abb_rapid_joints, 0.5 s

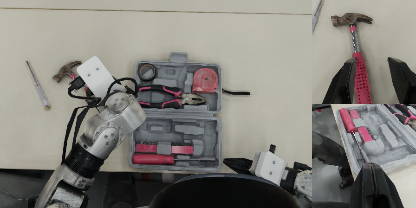R joints -34 -81 96 -9 40 -39 11, 154 -97 51, 27 85 -45, 95 -31 -1, 0. L joints -22 21 -22 -10 -71 20 87, 304 188 53, 51 50 -69, 69 -72 -1, 37. Camera 76 46 728, 27 2 -96, 7 -100 0
T_ROB_R: MoveAbsJ [-34.4,-81.5,95.6,-8.6,39.6,-39.1,11.0], vmax, fine, tool0;
T_ROB_R: g_MoveTo 0.0;
T_ROB_L: MoveAbsJ [-21.9,21.0,-22.1,-10.1,-70.9,20.5,87.3], vmax, fine, tool0;
T_ROB_L: g_MoveTo 36.6;

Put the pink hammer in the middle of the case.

T_ROB_L: MoveAbsJ [-19.9,16.4,-19.6,-7.8,-62.6,17.5,88.5], vmax, fine, tool0;
T_ROB_L: g_MoveTo 37.8;
